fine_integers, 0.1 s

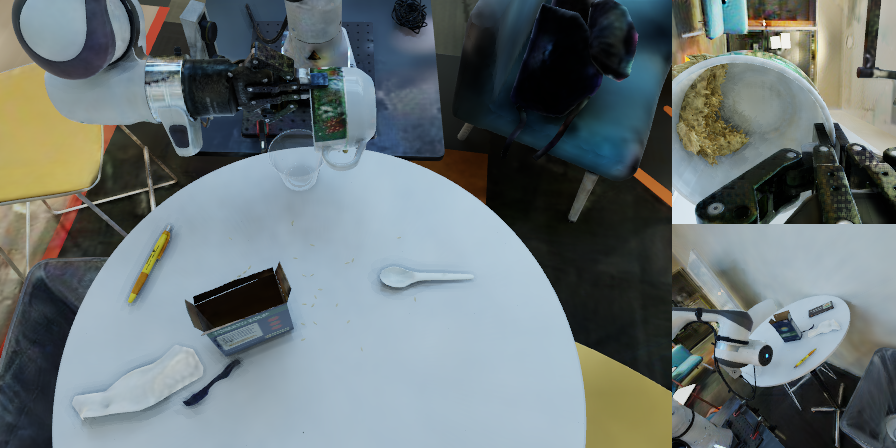R 352 19 227, -6 100 0, 1 0 100, 6. Camera 814 39 725, -45 0 -89, 0 100 0
35202,1869,22680,532,-21842,-21910,574

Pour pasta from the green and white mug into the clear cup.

35768,-584,21112,615,-19989,-23660,0
